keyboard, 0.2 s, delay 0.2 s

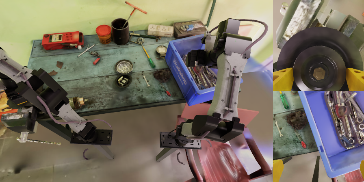R 292 540 446, 1 88 47, 100 1 -5, 94. L -520 642 330, -20 95 -22, -62 5 78, 64. Camera 846, 1 87 49, 100 -1 0

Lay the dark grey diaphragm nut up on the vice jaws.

L> a5 f6 s5 k1 q1 j1 x41
